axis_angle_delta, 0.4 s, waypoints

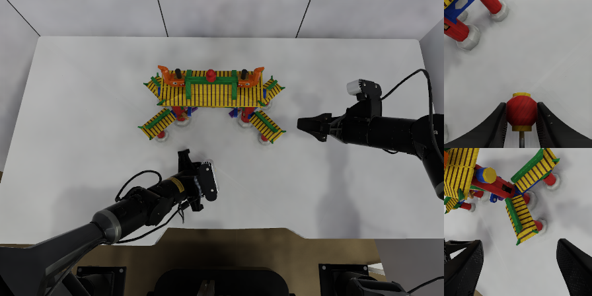R 350 -196 181, 39 63 -67, 25 -77 -59, 68. L 273 37 52, 46 -48 -74, -89 -22 -41, 26. Camera 121 4 750, 29 0 -96, 0 -100 0

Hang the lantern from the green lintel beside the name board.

right rotation: -0.24 0.93 0.27 1.4; gripper: 6.9
left position: 5.0 0.0 1.0; rotation: 0.62 -0.37 -0.69 40.2; gripper: 0.0
